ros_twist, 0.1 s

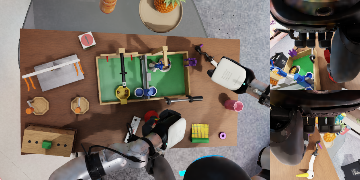R 343 -250 245, 29 -14 -95, -41 -91 0, 13, tips -30 -82 201, -27 -111 211, -11 -72 124, 12 -75 124, 33 -86 130. L 176 -36 249, 23 -3 -97, 2 -100 4, 23, tips 3 82 198, 4 123 206, 10 76 122, 32 81 120, 54 87 122. Camera 314 189 1016, -4 -18 -98, 3 -98 18

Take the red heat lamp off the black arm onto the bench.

right_twist: {linear: {x: 0.000, y: 0.000, z: 0.000}, angular: {x: 0.00, y: 0.00, z: 0.00}}
right_gripper: {position: 0.000}
right_thumb: {thumb_x: 0.000, thumb_y: 0.000, thumb_z: 0.000}
right_index: {index_x: 0.000, index_y: 0.000, index_z: 0.000}
right_middle: {middle_x: 0.000, middle_y: 0.000, middle_z: 0.000}
right_ring: {ring_x: 0.000, ring_y: 0.000, ring_z: 0.000}
right_little: {little_x: 0.000, little_y: 0.000, little_z: 0.000}
left_twist: {linear: {x: -0.003, y: -0.002, z: -0.023}, angular: {x: 0.00, y: 0.00, z: 0.00}}
left_gripper: {position: 0.000}
left_thumb: {thumb_x: 0.000, thumb_y: 0.000, thumb_z: 0.000}
left_index: {index_x: 0.000, index_y: 0.000, index_z: 0.000}
left_middle: {middle_x: 0.000, middle_y: 0.000, middle_z: 0.000}
left_ring: {ring_x: 0.000, ring_y: 0.000, ring_z: 0.000}
left_little: {little_x: 0.000, little_y: 0.000, little_z: 0.000}
